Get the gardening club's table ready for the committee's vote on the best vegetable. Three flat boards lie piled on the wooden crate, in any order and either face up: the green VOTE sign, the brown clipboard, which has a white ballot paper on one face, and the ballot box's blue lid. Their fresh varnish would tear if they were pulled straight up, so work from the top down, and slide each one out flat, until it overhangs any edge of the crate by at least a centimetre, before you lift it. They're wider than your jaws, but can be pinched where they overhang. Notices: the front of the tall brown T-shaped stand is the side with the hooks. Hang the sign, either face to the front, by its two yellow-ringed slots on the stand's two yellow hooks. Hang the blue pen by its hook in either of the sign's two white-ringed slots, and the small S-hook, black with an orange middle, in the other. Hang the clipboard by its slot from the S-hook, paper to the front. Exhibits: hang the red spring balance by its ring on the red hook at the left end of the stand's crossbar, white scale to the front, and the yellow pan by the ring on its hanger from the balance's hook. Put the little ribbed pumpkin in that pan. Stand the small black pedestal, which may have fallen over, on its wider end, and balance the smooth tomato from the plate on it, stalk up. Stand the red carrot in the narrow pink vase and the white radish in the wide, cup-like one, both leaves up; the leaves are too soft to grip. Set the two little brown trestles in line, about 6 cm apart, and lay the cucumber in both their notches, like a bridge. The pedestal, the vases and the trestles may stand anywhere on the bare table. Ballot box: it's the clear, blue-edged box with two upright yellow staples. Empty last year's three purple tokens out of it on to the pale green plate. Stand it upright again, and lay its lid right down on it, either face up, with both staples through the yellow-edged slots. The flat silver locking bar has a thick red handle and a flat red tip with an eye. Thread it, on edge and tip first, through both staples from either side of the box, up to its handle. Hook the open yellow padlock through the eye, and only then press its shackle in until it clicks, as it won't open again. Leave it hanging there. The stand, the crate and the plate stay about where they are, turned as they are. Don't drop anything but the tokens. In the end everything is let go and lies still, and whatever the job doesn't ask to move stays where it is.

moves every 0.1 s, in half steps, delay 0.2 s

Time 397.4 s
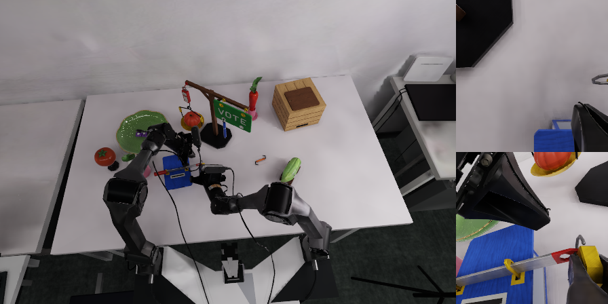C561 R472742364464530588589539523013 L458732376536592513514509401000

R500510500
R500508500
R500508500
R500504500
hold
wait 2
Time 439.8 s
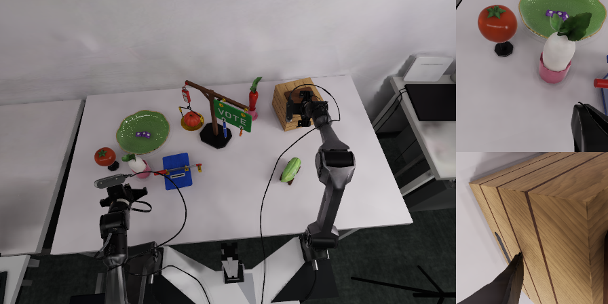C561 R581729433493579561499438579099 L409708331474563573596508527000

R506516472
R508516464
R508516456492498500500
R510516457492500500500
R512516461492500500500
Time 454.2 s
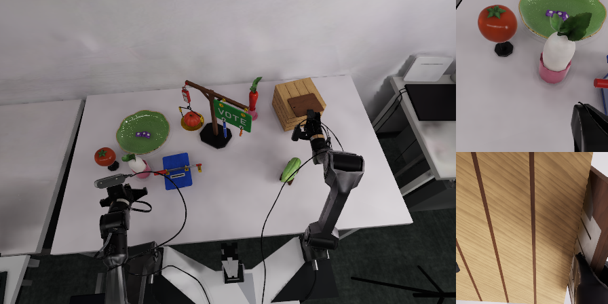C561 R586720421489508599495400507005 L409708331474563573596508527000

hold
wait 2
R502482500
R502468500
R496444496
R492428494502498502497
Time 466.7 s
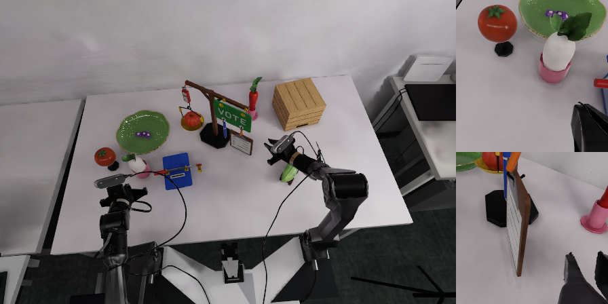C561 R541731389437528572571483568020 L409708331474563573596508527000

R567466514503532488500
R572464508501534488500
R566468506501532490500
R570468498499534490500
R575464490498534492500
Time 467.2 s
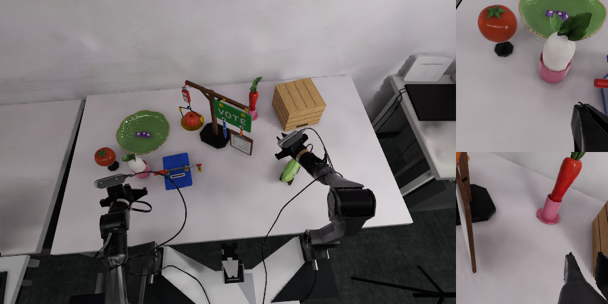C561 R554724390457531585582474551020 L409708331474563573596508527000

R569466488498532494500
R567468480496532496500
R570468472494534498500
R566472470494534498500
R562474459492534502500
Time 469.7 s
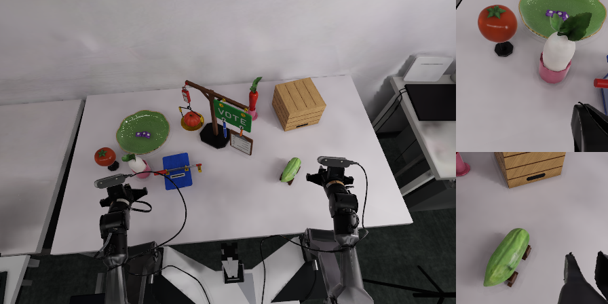C561 R584709344510557582599494492020 L409708331474563573596508527000

R492500496
R494496500
R496498502
hold
hold
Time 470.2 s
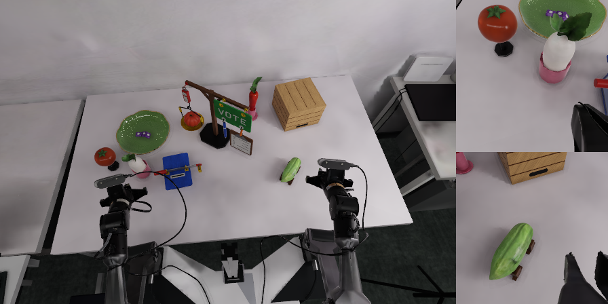C561 R583710342509558581600497492020 L409708331474563573596508527000

hold
hold
hold
hold
R500498502500500500540 L500500500500500500540
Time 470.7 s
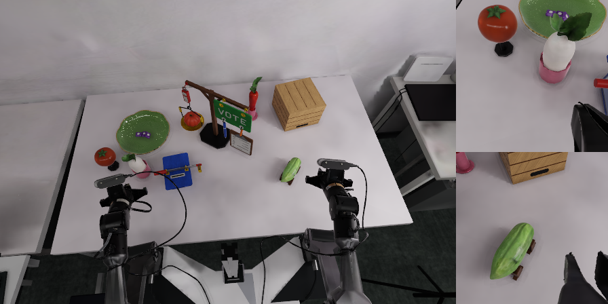C561 R582710342508558581600497492020 L409708331474563573596508527000

R500498502500500500540 L500500500500500500540
R500498502500500502540 L500500500500500500540
R500498500500500502540 L500500500500500500540
R500500500500500500534 L500500500500500500540
R500500500500500500517 L500500500500500500540
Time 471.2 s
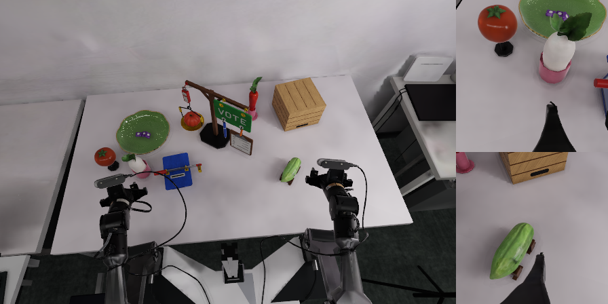C561 R582710342508558581600496492074 L409708331474563573596508527051

R500500500 L500500500500500500524
L500500500500500500509
hold
hold
hold
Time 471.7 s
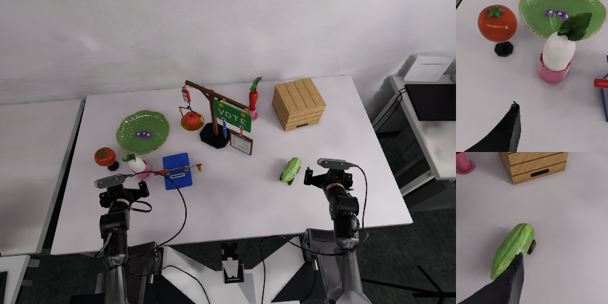C561 R582710342508558581600497492099 L409708331474563573596508527098

hold
hold
hold
hold
hold
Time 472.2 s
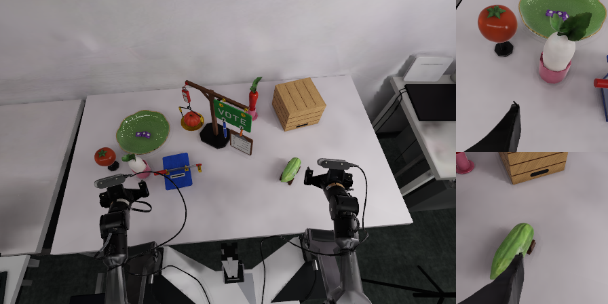C561 R582710342508558581600496492099 L409708331474563573596508527098

hold
hold
hold
hold
hold
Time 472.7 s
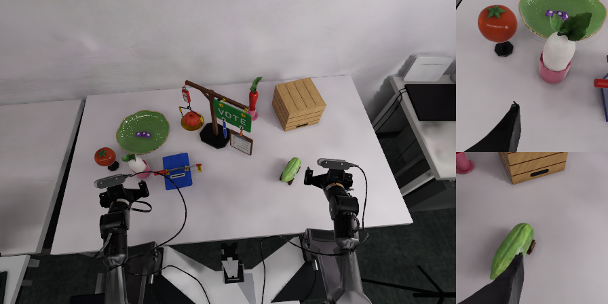C561 R582710342508558581600496492099 L409708331474563573596508527098

hold
hold
hold
hold
hold
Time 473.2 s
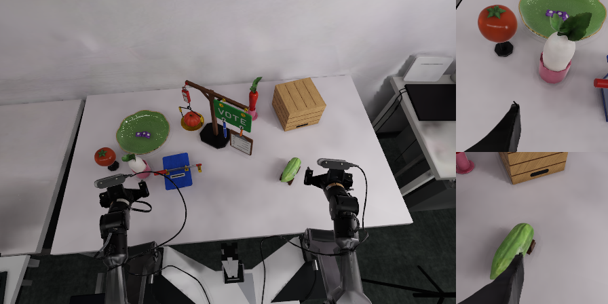C561 R582710342508558581600496492099 L409708331474563573596508527098

done
